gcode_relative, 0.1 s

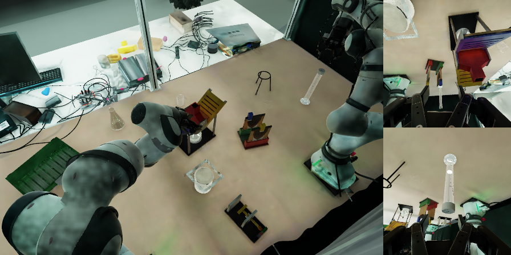R 418 -824 297, -34 62 -71, -86 -52 -4, 62. L 363 54 340, 16 -69 -71, 99 13 10, 63. Camera -189 381 1154, 52 -29 -80, -49 -87 0

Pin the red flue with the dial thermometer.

T1 G91 G1 X-0.3 Y-0.5 Z0.1 A-0.1 B0.1 C-0.3 S62.4
T2 G91 G1 X-1.9 Y7.0 Z2.3 A-1.1 B0.6 C1.0 S62.2
